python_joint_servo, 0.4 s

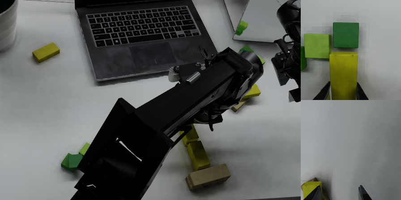R joints 12 126 117 -78 15 87, 440 -259 89, 6 -25 -97, -97 -24 0, 42. L joints -46 141 128 -68 -16 -60, 387 -35 32, 25 7 -96, 26 -96 0, 27. Camera -8 200 708, 54 -19 -82, -7 -98 19
right.servo_j([0.211, 2.201, 2.035, -1.353, 0.264, 1.523])
right.gripper.move(0.042)
left.servo_j([-0.801, 2.457, 2.231, -1.182, -0.279, -1.040])
left.gripper.move(0.027)

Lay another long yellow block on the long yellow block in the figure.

left.servo_j([-0.802, 2.449, 2.219, -1.178, -0.266, -1.040])
left.gripper.move(0.042)
